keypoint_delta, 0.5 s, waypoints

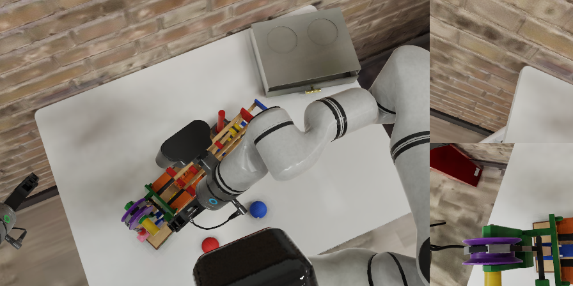R -71 779 68, -47 85 -25, 59 50 63, 13. L -375 814 148, -8 82 57, 73 -34 59, 20. Camera 990, 0 96 27, 100 0 0

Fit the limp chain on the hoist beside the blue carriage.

R498542497507507508492493491 L499500500498501497504498503
